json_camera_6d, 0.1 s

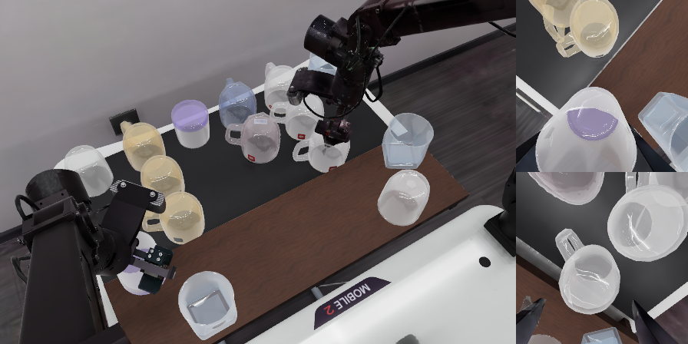R 149 -90 865, -8 52 85, 34 -79 51, 86. L -184 132 682, 12 26 96, 94 29 -19, 72. Camera 785, 0 -55 -83
{"right": {"position": [0.149, -0.090, 0.865], "rotation": [-0.937, -0.329, 0.118, 0.341, -0.788, 0.513], "gripper": 0.086}, "left": {"position": [-0.184, 0.132, 0.682], "rotation": [0.327, -0.922, 0.207, 0.938, 0.290, -0.190], "gripper": 0.072}}

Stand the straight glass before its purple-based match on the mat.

{"right": {"position": [0.165, -0.098, 0.846], "rotation": [-0.926, -0.357, 0.123, 0.368, -0.785, 0.498], "gripper": 0.088}, "left": {"position": [-0.179, 0.107, 0.684], "rotation": [0.319, -0.923, 0.214, 0.942, 0.284, -0.179], "gripper": 0.031}}
